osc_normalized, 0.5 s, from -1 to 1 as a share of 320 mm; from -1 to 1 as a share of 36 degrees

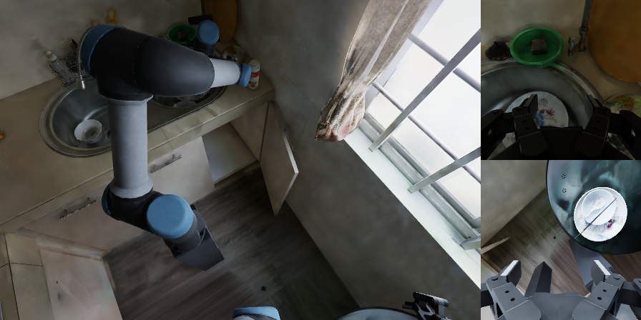R 326 -249 1078, 1 1 -100, -66 -75 -1, 85. L 423 901 922, 17 70 -69, 97 -25 -1, 60. Camera 80 -2 1678, 23 38 -89, 86 -51 0

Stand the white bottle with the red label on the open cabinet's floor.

[0.000, 0.000, 0.000, 0.000, 0.000, 0.000, -1.00, 0.171, -0.399, 0.168, -0.170, 0.045, -0.273, -0.72]
